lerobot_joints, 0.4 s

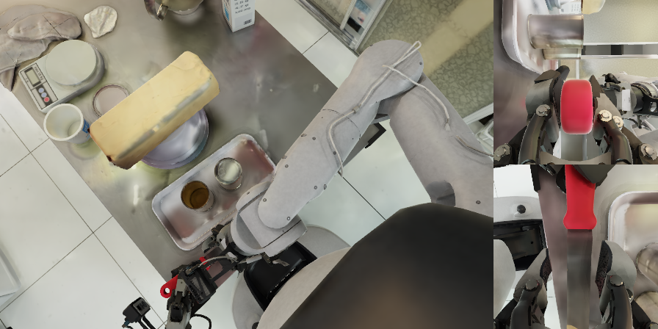R joints -6 -63 -4 -126 -16 17 60, 230 81 100, 4 52 -86, 99 -11 -1, 50. L joints 117 -23 -60 -118 -28 -42 3, 257 159 93, 68 -73 1, 0 2 100, 18. Camera 229 -2 796, 16 -15 -98, -68 -74 0
{"right_j1.pos": -5.9, "right_j2.pos": -62.5, "right_j3.pos": -4.2, "right_j4.pos": -126.2, "right_j5.pos": -16.1, "right_j6.pos": 16.6, "right_j7.pos": 59.9, "right_grip.pos": 41, "left_j1.pos": 117.3, "left_j2.pos": -22.8, "left_j3.pos": -60.3, "left_j4.pos": -117.8, "left_j5.pos": -27.8, "left_j6.pos": -42.3, "left_j7.pos": 3.3, "left_grip.pos": 15}

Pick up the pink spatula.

{"right_j1.pos": -3.2, "right_j2.pos": -57.2, "right_j3.pos": -2.8, "right_j4.pos": -130.1, "right_j5.pos": -13.5, "right_j6.pos": 14.1, "right_j7.pos": 63.0, "right_grip.pos": 42, "left_j1.pos": 119.4, "left_j2.pos": -14.1, "left_j3.pos": -62.4, "left_j4.pos": -113.0, "left_j5.pos": -36.5, "left_j6.pos": -51.4, "left_j7.pos": 0.0, "left_grip.pos": 0}
